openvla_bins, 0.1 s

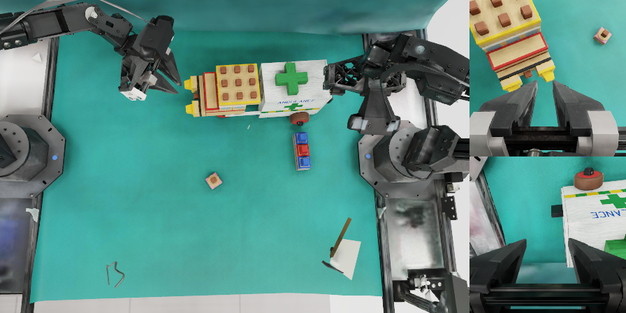R 250 -151 700, -3 5 100, -100 -3 -3, 50. L -132 -155 690, 56 41 72, -33 91 -26, 17. Camera 826, 5 -18 -98

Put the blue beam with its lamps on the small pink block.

124 134 127 133 126 128 200 121 128 121 128 128 128 112
